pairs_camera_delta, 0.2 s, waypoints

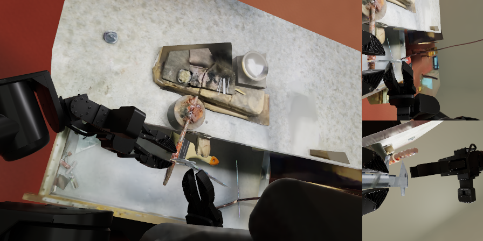R 34 136 695, -20 -94 -26, 77 2 -64, 24. L -32 82 648, 69 43 58, -31 90 -29, 23. Camera 722, 37 -17 -91

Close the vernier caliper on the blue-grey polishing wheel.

R: position x=-10 y=+0 z=+3 rotation rx=+0.0 ry=+0.4 rz=+0.3 grip=-24 | L: position x=+3 y=+1 z=+3 rotation rx=-0.1 ry=-0.1 rz=-0.1 grip=-6
